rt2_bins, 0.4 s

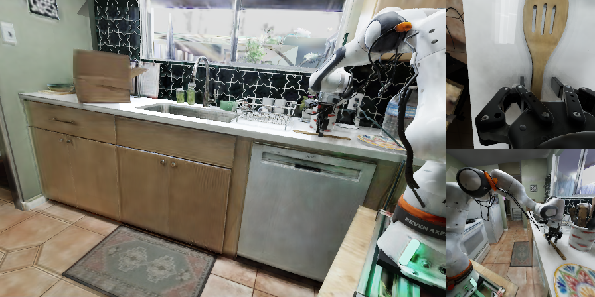R 501 430 11, -1 0 -100, 86 51 -1, 54. Camera -706 108 278, 73 60 -33, 65 -75 9

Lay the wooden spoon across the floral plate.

0 128 128 128 128 128 127 100
